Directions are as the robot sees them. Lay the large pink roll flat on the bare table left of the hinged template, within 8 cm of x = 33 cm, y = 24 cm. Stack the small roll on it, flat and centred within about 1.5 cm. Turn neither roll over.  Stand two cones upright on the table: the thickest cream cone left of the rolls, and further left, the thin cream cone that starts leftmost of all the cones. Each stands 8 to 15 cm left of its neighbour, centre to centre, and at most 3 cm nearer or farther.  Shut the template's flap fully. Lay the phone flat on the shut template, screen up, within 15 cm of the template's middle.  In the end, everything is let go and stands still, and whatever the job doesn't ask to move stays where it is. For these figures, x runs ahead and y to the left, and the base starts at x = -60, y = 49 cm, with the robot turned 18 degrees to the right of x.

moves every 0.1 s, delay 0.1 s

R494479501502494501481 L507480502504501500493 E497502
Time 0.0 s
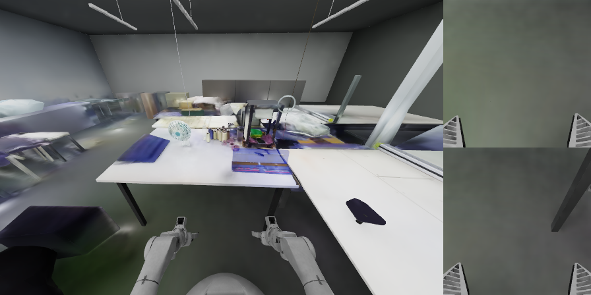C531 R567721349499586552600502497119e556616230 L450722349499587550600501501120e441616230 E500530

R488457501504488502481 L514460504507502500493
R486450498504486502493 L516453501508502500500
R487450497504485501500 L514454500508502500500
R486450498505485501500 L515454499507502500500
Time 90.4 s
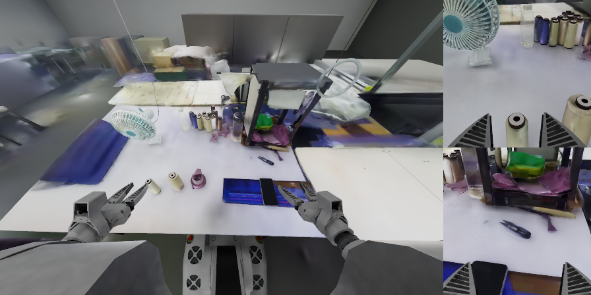C549 R581643314488549586599502513099e562564167 L412629307499549587600502500055e434544161 E500548

hold
hold
hold
hold
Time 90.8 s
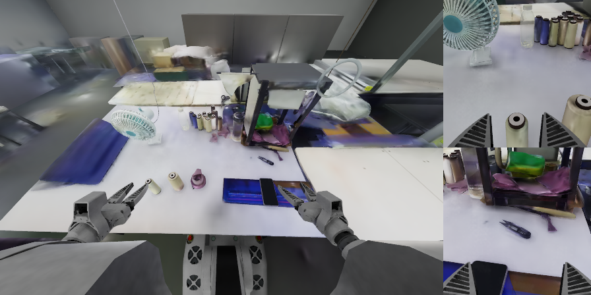C549 R581643314488549586599502513099e562564167 L412629307499549587600502500055e434544161 E500548

done
